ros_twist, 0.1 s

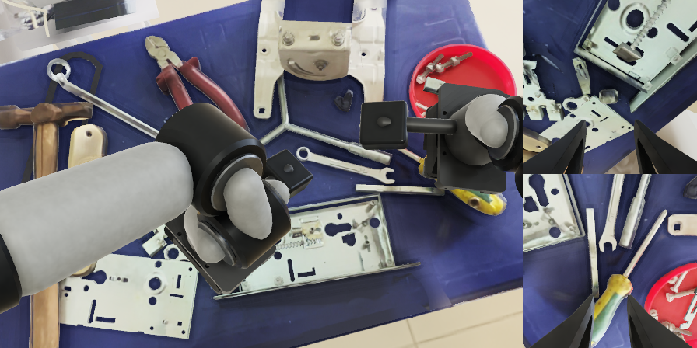R 480 -113 78, 4 18 -98, 100 -3 3, 27. L 364 121 73, -14 14 -98, -70 -71 -1, 39. Camera 292 30 674, 26 7 -96, 5 -100 -6

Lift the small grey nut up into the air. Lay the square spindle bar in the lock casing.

right_twist: {linear: {x: -0.026, y: 0.011, z: -0.029}, angular: {x: 0.05, y: 0.04, z: 0.02}}
right_gripper: {position: 0.028}
left_twist: {linear: {x: -0.026, y: 0.036, z: -0.034}, angular: {x: 0.06, y: 0.11, z: 0.10}}
left_gripper: {position: 0.040}
